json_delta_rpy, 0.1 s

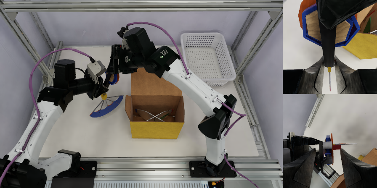R 313 112 340, 45 70 -56, 48 -71 -51, 52. L 285 158 257, 52 -71 -47, -81 -59 -1, 18. Camera -167 1 954, 51 1 -86, 0 -100 -1

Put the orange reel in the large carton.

{"right": {"position": {"x": 0.1, "y": 0.2, "z": -0.4}, "grip": 0.62}, "left": {"grip": 0.00}}
